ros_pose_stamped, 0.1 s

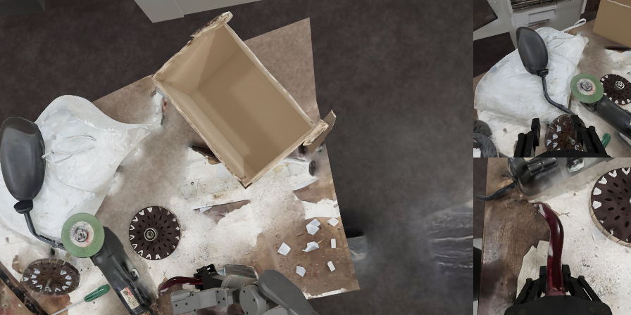R 197 -25 23, 4 71 -71, 100 -5 0, 21. L 277 413 290, 75 -39 -54, -41 -91 9, 44. Camera 401 -294 875, 10 12 -99, -20 -97 -14
right_pose: {position: {x: 0.1967, y: -0.0255, z: 0.0228}, orientation: {x: -0.668, y: -0.638, z: -0.278, w: 0.263}}
right_gripper: {position: 0.0208}
left_pose: {position: {x: 0.2768, y: 0.4131, z: 0.2903}, orientation: {x: 0.861, y: -0.164, z: 0.461, w: 0.137}}
left_gripper: {position: 0.0438}

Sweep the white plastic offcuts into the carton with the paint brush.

right_pose: {position: {x: 0.1970, y: -0.0256, z: 0.0273}, orientation: {x: -0.669, y: -0.637, z: -0.277, w: 0.263}}
right_gripper: {position: 0.0000}
left_pose: {position: {x: 0.3009, y: 0.3767, z: 0.2843}, orientation: {x: 0.842, y: -0.141, z: 0.471, w: 0.222}}
left_gripper: {position: 0.0419}
